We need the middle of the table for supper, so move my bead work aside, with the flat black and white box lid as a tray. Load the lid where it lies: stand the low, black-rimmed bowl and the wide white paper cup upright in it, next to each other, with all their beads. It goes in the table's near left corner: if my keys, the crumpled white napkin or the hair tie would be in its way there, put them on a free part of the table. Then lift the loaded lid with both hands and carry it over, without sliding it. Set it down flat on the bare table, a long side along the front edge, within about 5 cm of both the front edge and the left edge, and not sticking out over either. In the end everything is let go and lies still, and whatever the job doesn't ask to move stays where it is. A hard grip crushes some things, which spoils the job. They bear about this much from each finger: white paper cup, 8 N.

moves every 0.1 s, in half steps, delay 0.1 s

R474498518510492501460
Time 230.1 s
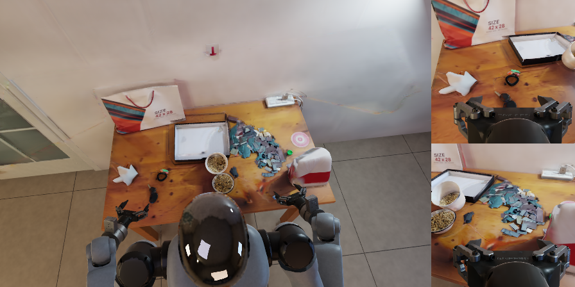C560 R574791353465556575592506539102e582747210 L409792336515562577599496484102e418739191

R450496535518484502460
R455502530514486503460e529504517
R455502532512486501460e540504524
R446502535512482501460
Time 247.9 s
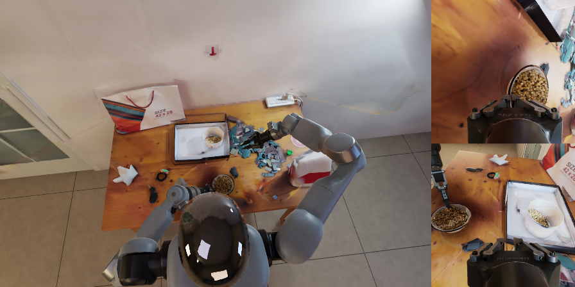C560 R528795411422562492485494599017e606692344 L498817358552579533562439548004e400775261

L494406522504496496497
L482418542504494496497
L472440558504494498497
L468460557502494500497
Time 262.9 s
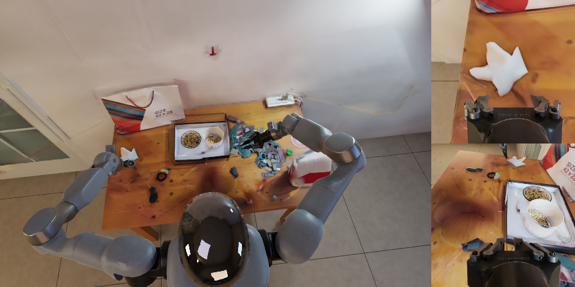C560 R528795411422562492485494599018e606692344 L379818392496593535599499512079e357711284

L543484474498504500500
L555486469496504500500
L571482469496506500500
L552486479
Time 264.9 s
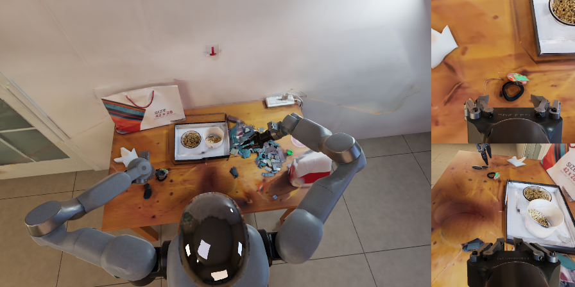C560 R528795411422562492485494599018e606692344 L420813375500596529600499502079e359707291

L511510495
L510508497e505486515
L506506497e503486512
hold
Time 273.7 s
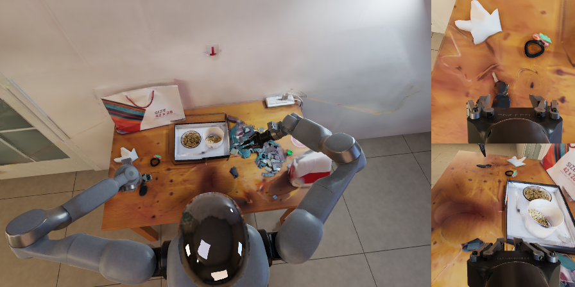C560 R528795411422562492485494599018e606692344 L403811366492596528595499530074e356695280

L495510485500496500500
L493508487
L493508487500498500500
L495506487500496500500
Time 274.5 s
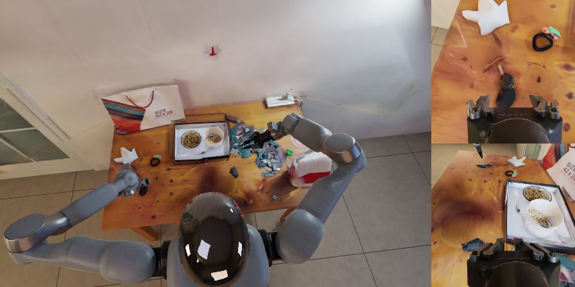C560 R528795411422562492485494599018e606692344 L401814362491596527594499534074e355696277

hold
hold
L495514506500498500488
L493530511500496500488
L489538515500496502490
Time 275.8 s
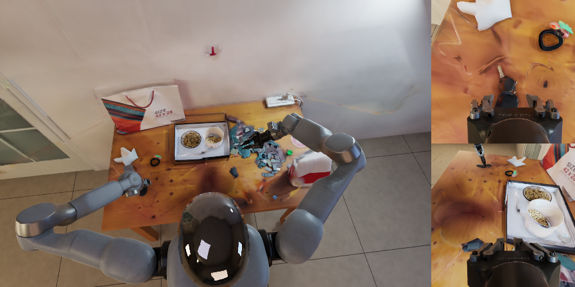C560 R528795411422562492485494599018e606692344 L400826366491596527593499536062e357698287

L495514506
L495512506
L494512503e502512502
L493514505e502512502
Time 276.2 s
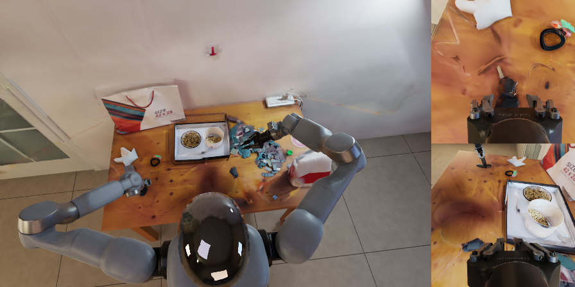C560 R528795411422562492485494599018e606692344 L399828367490596527593499536062e358698289

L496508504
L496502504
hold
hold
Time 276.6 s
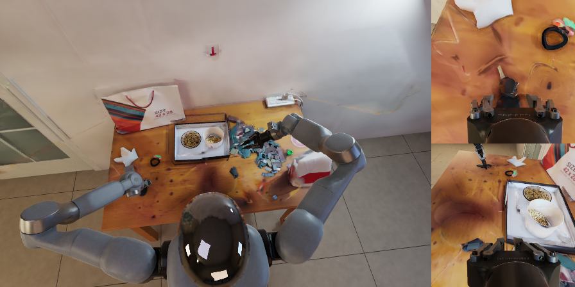C560 R528795411422562492485494599018e606692344 L399830367490596527593499536062e358700289

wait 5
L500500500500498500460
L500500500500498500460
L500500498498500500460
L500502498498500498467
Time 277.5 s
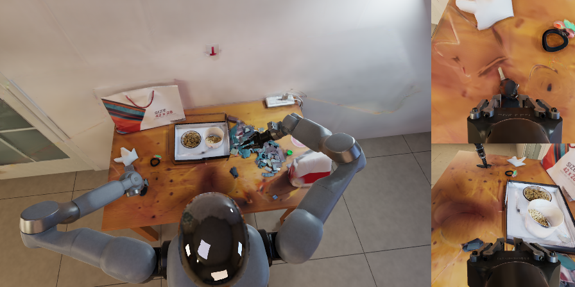C560 R528795411422562492485494599018e606692344 L399829368490596527593500537030e358700289

L500502498500500498475
L500502498500498500475
L500502496500500500475
hold
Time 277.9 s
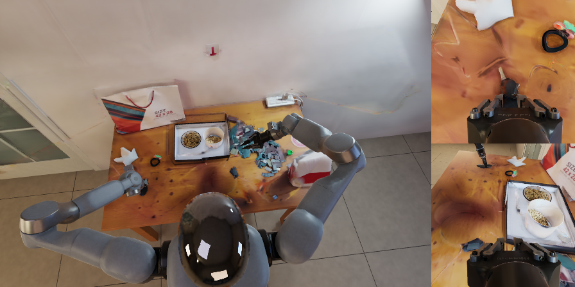C560 R528795411422562492485494599018e606692344 L399829368490596527593499537026e358699289

hold
L500478498
L500456498
L503438534502504500490
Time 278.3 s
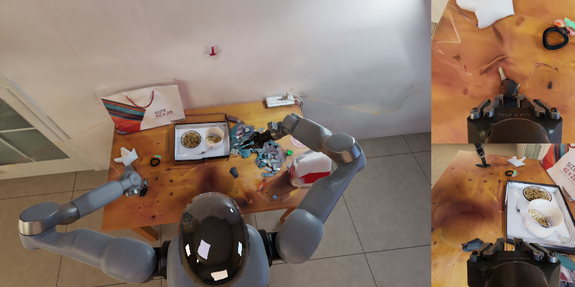C560 R528795411422562492485494599018e606692344 L398828366490596526593500536026e357699288

L508434565502508500490
L504454585504508500490
L498476586504508500490
L497488576502506500490e516508544
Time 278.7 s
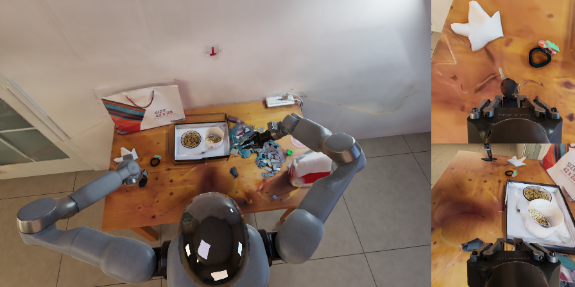C560 R528795411422562492485494599018e606692344 L400819377492596526595499531026e358697291

L496488580502506500490e518512546
L498494582502506500490
L496494580502506502490
L496494580502506502490
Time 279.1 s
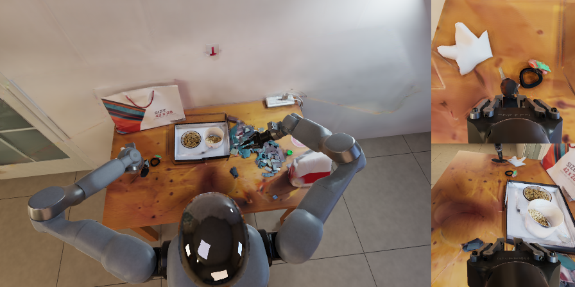C560 R528795411422562492485494599018e606692344 L401818392494596527597499525026e363698302

L496494582502506500490
L494494580504506500490
L492494580504506502490
L496496580502506502490
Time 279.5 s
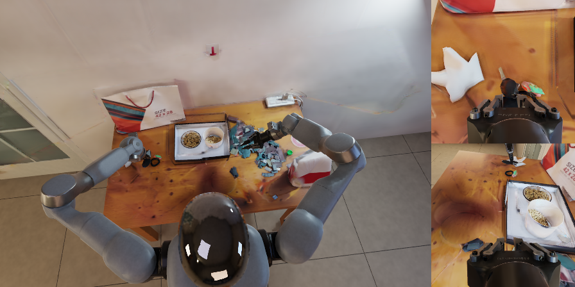C560 R528795411422562492485494599018e606692344 L402818406495596527598499519026e369699313

L498494580502506500490
L493500578502506500490
L491508575502504500490e549498557
L493508570502504502490e553496555
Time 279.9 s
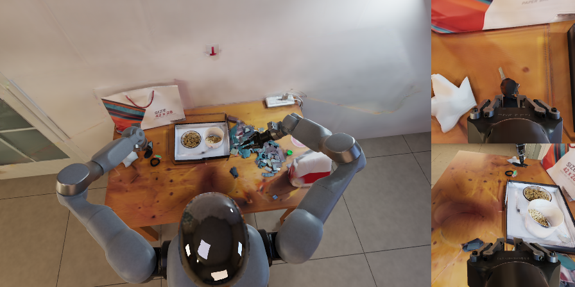C560 R528795411422562492485494599018e606692344 L403819418498596527599498514026e376700321

L489500549
L487510531
L492526517502500500490
L497528512e524498520
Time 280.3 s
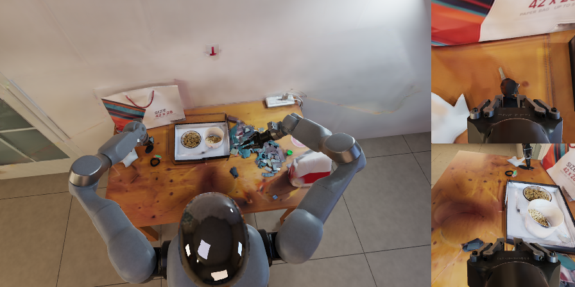C560 R528795411422562492485494599018e606692344 L402823426497596527599499512026e383701329

L497518514e524490520
L495508516
L495506516
L497508512
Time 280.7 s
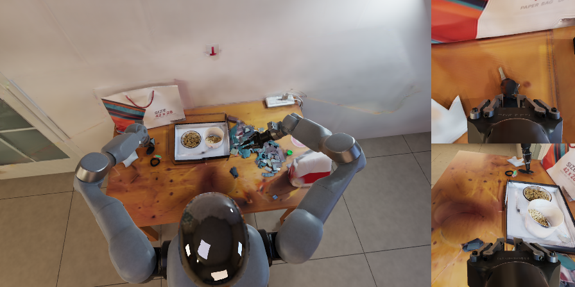C560 R528795411422562492485494599018e606692344 L402827427497596527599499512026e387701332

L499508510502502500490e517492514
L499506512e521488516
L497502512
L497500510
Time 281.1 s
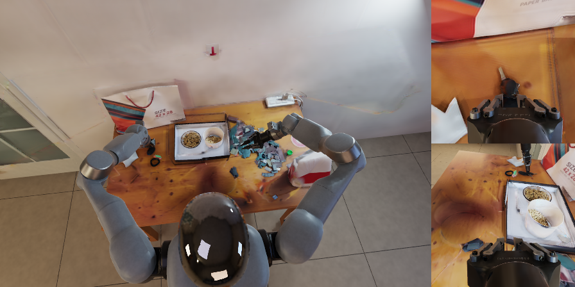C560 R528795411422562492485494599018e606692344 L402829428498596528599499511026e389701334

L497500506
L500500504
L500500504
L500500504
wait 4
R482514498500500500511 L500500500500500500526
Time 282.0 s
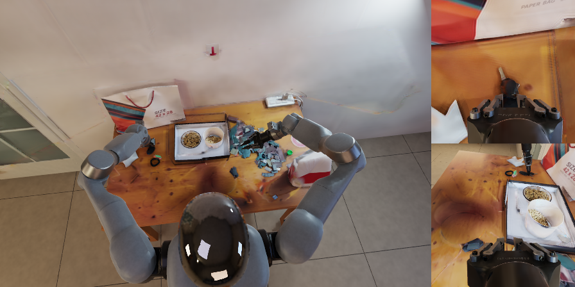C560 R528795411422562492485494599018e605692344 L402829429498596528599499512026e390701335

R466530499500500500511 L500500500500500500526
R450544495500500500508 L500500500500500500523
R446548497 L498498500500500500508e511486509
R460534496 Le515482511
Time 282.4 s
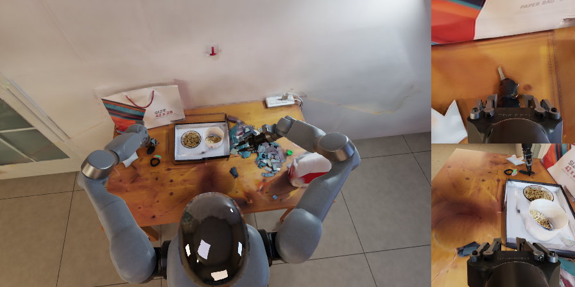C560 R520802411422562493486494599028e602696347 L402830429498596529599498512050e390700334

R460536496e481532512 L501474492
R454542502e477540514 L505450486
R456536496 L509450491
R478516498 L534460503502502498500
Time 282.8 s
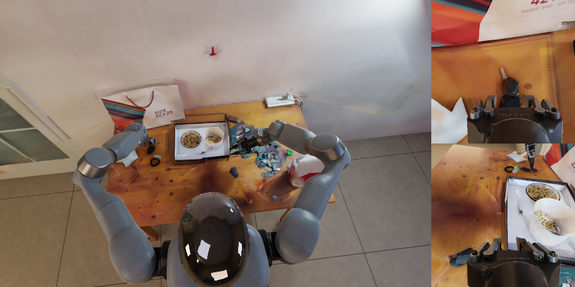C560 R512809411422562492485494599028e598700350 L401824427497596529599500512050e389695334

R498504504 L553460511506502497500
R502500504 L562454520508502497500
L564464524508502497500e523468512
L565474530508500497500e530476519
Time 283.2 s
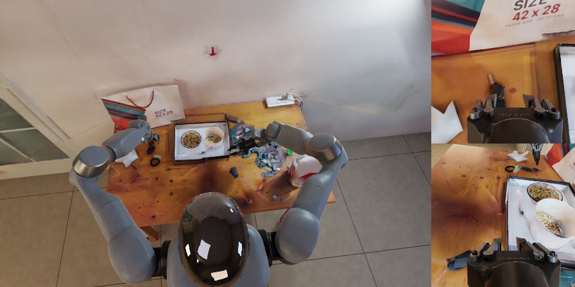C560 R511810411422562492485494599028e597702351 L412816431498594533599498511050e390690334

L565476530508502497500
L563478532508502497500
L561480534508500497500
L557484534508500497500
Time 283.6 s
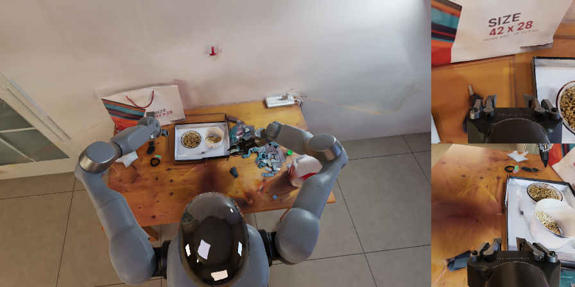C560 R511810411422562492485494599028e597702351 L425812437500592539599496509050e394689337

L536492523
L522502522504500498500
L518508524
L514512521504500498500
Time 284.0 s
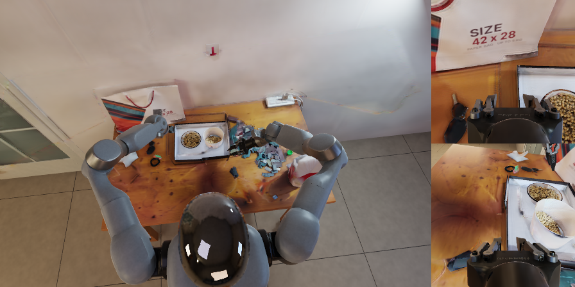C560 R511810411422562492485494599028e597702351 L431812442501591541600495509050e398690340

L512508519
L509506515
L509502513
L509502511502500498500
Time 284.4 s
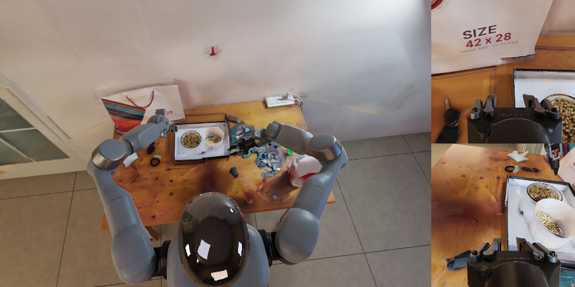C560 R511810411422562492485494599028e597702351 L433814445501590543600495508050e401693341

L507502511
L507504511504498500500
L509502511
L508502505
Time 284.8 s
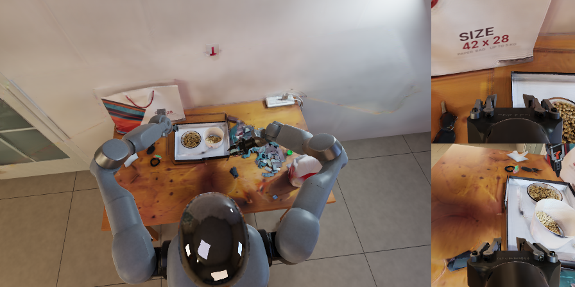C560 R511810411422562492485494599028e597702351 L434815446501590544599494509050e402694342

L504498504
L498496504
L500496504
hold
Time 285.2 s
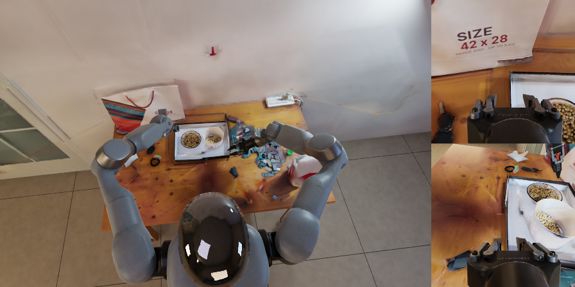C560 R511810411422562492485494599028e597702351 L435815447501590544599495509050e403694342

hold
hold
hold
hold
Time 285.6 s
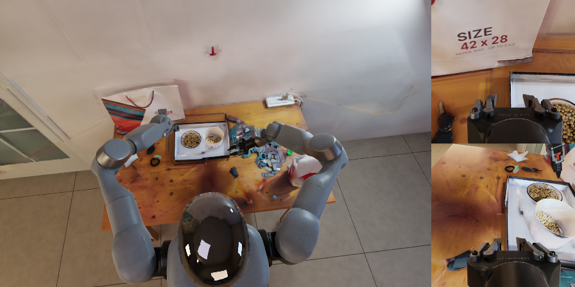C560 R511810411422562492485494599028e597702351 L435815447501590544599494509050e403694343

hold
hold
R486514499 L501516512500502500478
R470526497 L502532522500502500478
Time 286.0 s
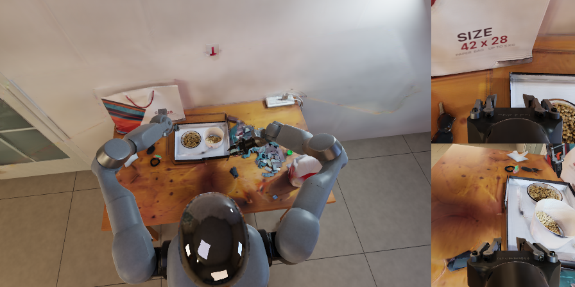C560 R511810411422562493485494599028e596702351 L435815448502589545599494509048e404694343

R461532492 L498546524498500500483
R462530494 L494546524500498500495
R480518498 L490524517
R482516500 L493522513
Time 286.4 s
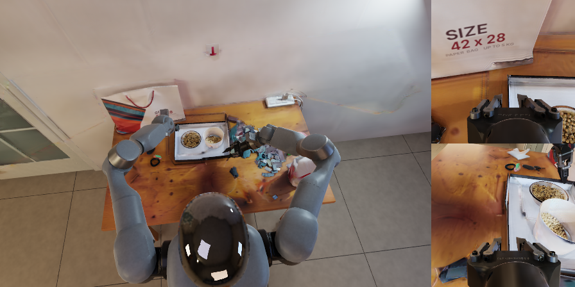C560 R503816410422562492485494599028e591706353 L436823452502590544599493509029e410702346

R480518502 L497524516
R476520498 L499532512
R486512499e494518499 L495518508
R490508501e498516500 L492506503
